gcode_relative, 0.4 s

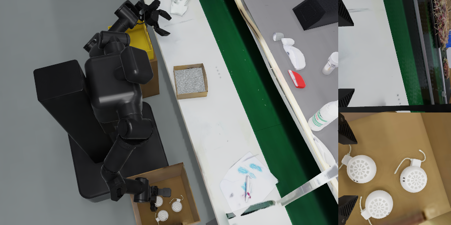R 8 -435 -328, 13 -9 -99, -32 -95 4, 93. L 368 461 122, 75 -28 -60, -34 -94 1, 108. Camera 14 -705 1721, 11 37 -92, 96 -28 0

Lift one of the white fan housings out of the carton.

T1 G91 G1 X5.1 Y-3.5 Z-42.8 A0.3 B0.0 C-0.7 S92.8
